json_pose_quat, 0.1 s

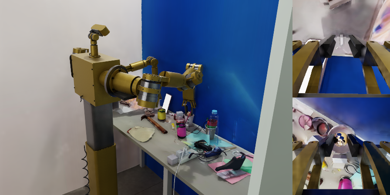R 616 -153 97, 18 9 -98, 45 -89 0, 31. L 589 204 57, 9 0 -100, -2 100 0, 31. Camera -727 -1442 890, 55 76 -34, 81 -59 0
{"right": {"position": [0.616, -0.153, 0.097], "rotation": [0.023, -0.967, -0.232, -0.101], "gripper": 0.031}, "left": {"position": [0.589, 0.204, 0.057], "rotation": [0.045, -0.009, 0.999, 0.000], "gripper": 0.031}}

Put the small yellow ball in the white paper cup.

{"right": {"position": [0.615, -0.154, 0.102], "gripper": 0.025}, "left": {"gripper": 0.030}}
